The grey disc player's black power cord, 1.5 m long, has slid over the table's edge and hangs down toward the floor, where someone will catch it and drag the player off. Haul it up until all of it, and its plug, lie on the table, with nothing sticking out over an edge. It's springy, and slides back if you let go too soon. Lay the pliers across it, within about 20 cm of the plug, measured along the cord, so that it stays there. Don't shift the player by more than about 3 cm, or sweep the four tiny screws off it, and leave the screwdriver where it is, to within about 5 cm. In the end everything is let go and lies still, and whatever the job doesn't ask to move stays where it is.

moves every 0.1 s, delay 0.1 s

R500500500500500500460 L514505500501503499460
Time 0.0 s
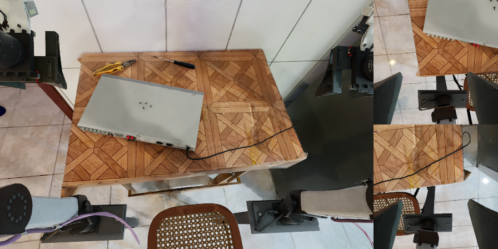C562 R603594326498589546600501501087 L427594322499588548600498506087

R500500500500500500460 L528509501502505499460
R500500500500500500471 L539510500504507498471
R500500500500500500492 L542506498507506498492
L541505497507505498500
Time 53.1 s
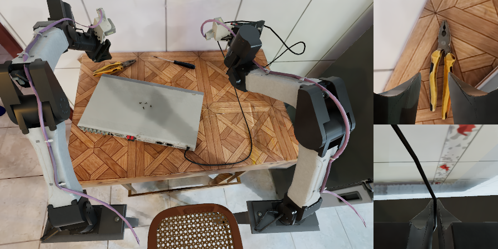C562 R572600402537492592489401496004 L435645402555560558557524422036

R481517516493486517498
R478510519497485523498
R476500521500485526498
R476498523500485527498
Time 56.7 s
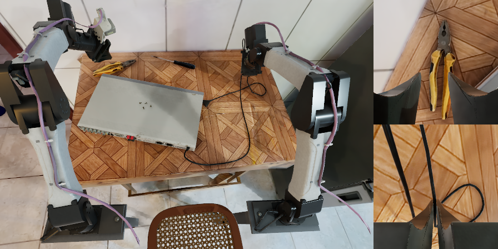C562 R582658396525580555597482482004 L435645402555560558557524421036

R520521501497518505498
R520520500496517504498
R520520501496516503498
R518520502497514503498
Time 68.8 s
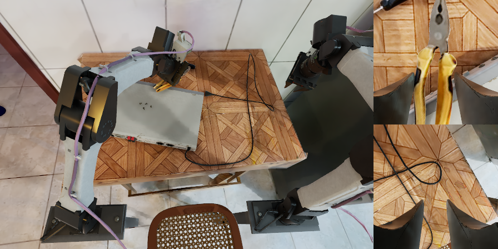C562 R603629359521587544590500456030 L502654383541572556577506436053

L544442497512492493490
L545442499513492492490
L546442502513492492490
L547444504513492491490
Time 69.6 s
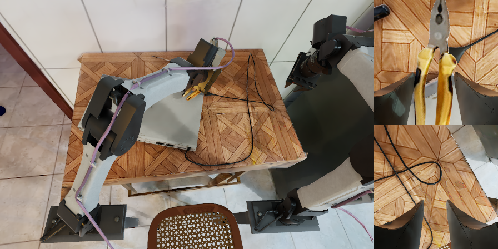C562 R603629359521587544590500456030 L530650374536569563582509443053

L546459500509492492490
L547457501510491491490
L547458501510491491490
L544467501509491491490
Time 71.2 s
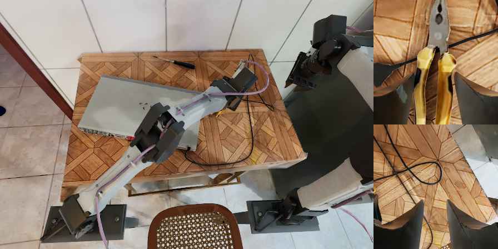C562 R603629359521587544590500456030 L556666368526571566588510454053

L507486506503499495490
L506489505502499496490
L506493504502499496490
L506495504502499496490
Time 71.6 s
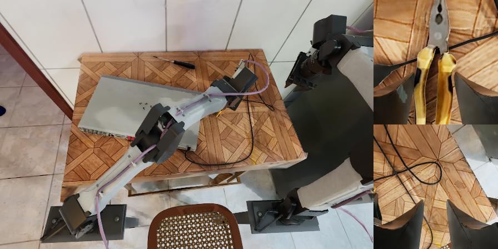C562 R603629359521587544590500456030 L556666368526570566588510454053

L505498504501499496490
L505498504501499497490
L505498503501499497490
L505497503501499497490
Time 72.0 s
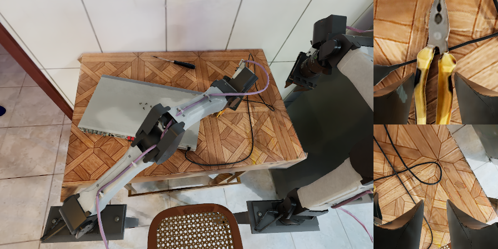C562 R603629359521587544590500456030 L556666369526570567589510455053

L504496503501499497490
L504496503501499497490
L505497503501499497490
L505497502501499497490
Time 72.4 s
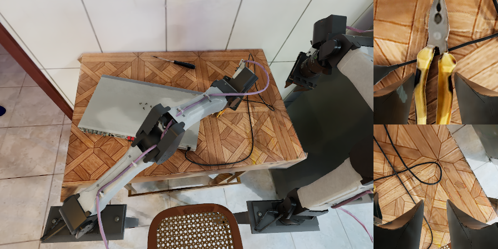C562 R603629359521587544590500456030 L557666369526570567589510455053

L503497502
L502497501
L502498501
L502498500
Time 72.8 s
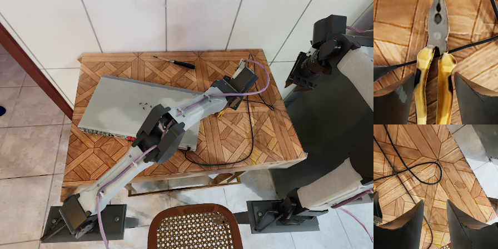C562 R603629359521587544590500456030 L557666369527569567589509456053

L502498500
L501498500
L501498500
L501498500
L501498500
hold
L501498500
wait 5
L500498500
hold
L500498500500500500521
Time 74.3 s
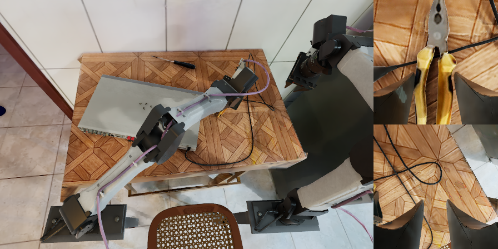C562 R603629359521587544590500456030 L558666369527569567589508456053

L499499500500500500521
L499498500500500500518
hold
hold
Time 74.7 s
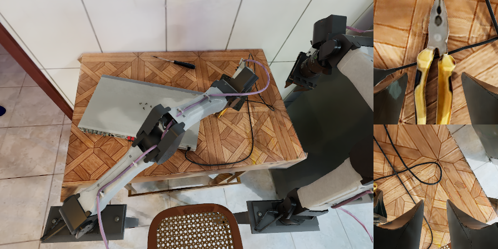C562 R603629359521587544590500456030 L558666369528568567589507455072

hold
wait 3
L498476499503500499500
L497453498506501498500
L490432492507501496500
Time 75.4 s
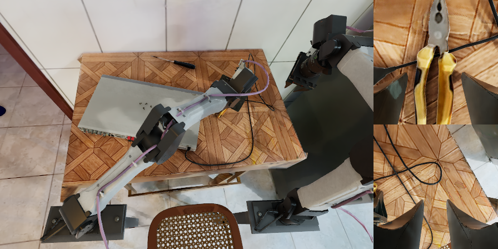C562 R603629359521587544590500456030 L557666369527569567589508455072

L486415487508500495500
L490427491507500495500
L486433485506500495500
L476447475503500498500
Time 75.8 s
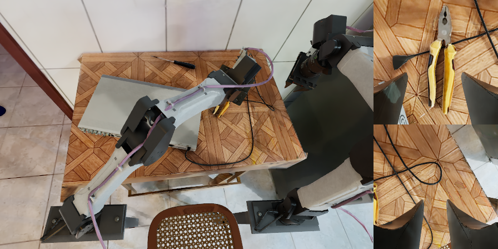C562 R603629359521587544590500456030 L553647365530566569589506455072

L469448468501500499500
L470436467502500496500
L482446477503500495500
L493464487503500495500
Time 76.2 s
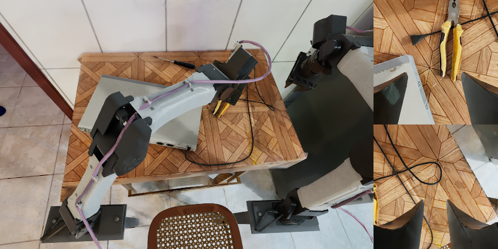C562 R603629359521587544590500456030 L543634356530566569589506456072

L500486493
L501499495
L503497496
L503496496
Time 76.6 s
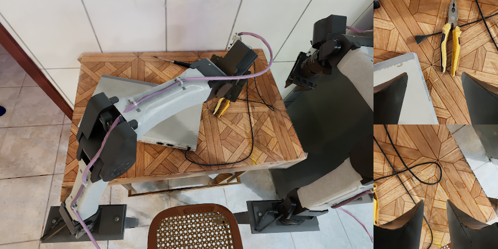C562 R603629359521587544590500456030 L541629355531564570590505456072

L502496496
L501496498
L500496499
L500495500
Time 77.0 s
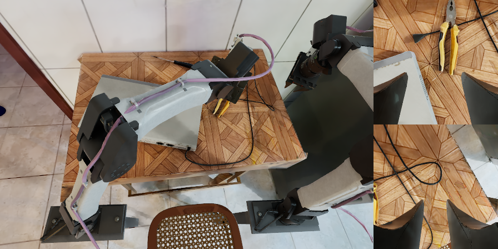C562 R603629359521587544590500456030 L542629354531565569589505455072

L500495500
L500495500
L500495500
L500496500
L500497500
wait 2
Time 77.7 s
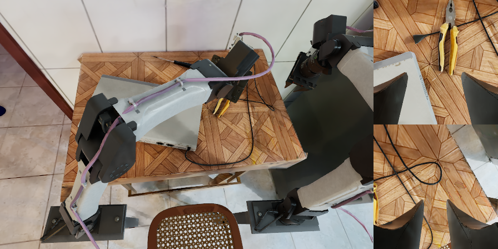C562 R603629359521587544590500456030 L542628354532564570589504455072

hold
hold
hold
hold
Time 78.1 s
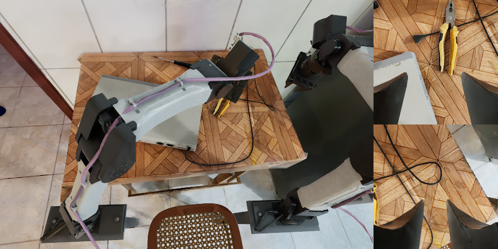C562 R603629359521587544590500456030 L542628354532564570589504455072

hold
hold
hold
hold
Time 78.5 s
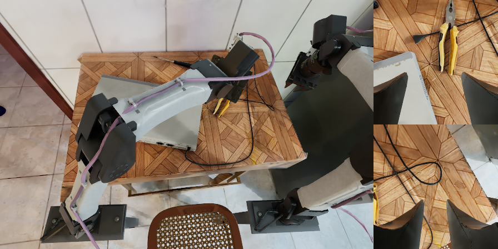C562 R603629359521587544590500456030 L542628354532564570589504455072

hold
hold
hold
hold
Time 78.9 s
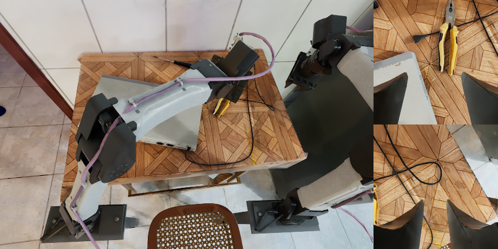C562 R603629359521587544590500456030 L542628354532564570589504455072

done
